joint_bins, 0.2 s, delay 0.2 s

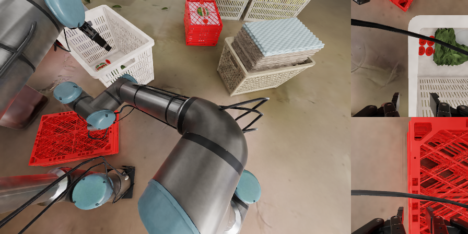R joints 143 -57 81 -117 -91 44, 322 345 110, 4 3 -100, -15 99 3, 39. L joints 80 -91 88 -105 -103 35, 558 274 406, 26 -28 -93, 73 69 0, 52. Camera 64 -2 756, 40 -4 -91, -3 -100 3

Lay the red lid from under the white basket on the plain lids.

124 121 136 127 128 124 110 128 128 128 128 128 128 152
